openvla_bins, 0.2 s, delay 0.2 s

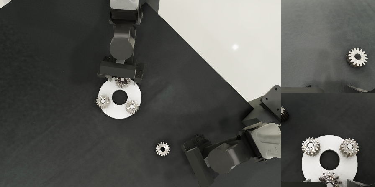R -57 -45 842, -11 82 57, -99 -15 2, 74. L 158 204 797, -64 42 65, -41 -90 18, 73. Camera 846, 0 -20 -98

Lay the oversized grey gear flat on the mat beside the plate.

128 128 128 128 128 128 122 113 114 118 127 130 142 251
